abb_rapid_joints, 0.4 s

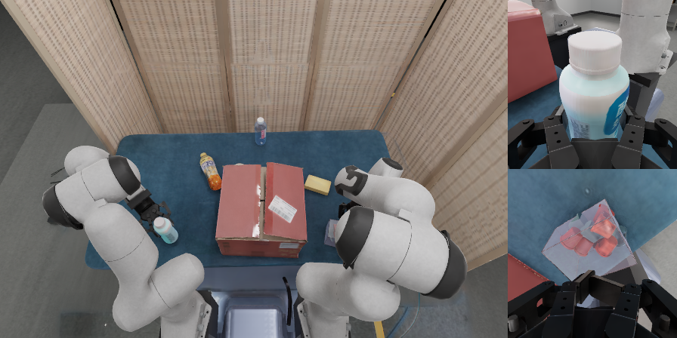R joints -12 -14 -14 -160 5 127 -28, 269 -356 135, -24 26 -94, -73 -69 -1, 0. L joints 36 28 -4 -123 -12 87 128, 281 352 105, -64 -65 -42, -71 71 -2, 55. Camera -177 -25 1211, 55 2 -83, -1 -100 -2
T_ROB_R: MoveAbsJ [-12.5,-14.1,-14.4,-159.8,5.1,127.0,-28.1], vmax, fine, tool0;
T_ROB_R: g_MoveTo 0.2;
T_ROB_L: MoveAbsJ [35.7,28.5,-4.5,-123.2,-11.6,87.4,127.7], vmax, fine, tool0;
T_ROB_L: g_MoveTo 54.9;

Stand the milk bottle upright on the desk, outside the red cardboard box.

T_ROB_R: MoveAbsJ [-12.2,-13.1,-14.3,-159.3,5.1,127.0,-27.5], vmax, fine, tool0;
T_ROB_R: g_MoveTo 0.0;
T_ROB_L: MoveAbsJ [36.2,29.3,-5.1,-122.2,-10.7,86.2,126.5], vmax, fine, tool0;
T_ROB_L: g_MoveTo 15.0;
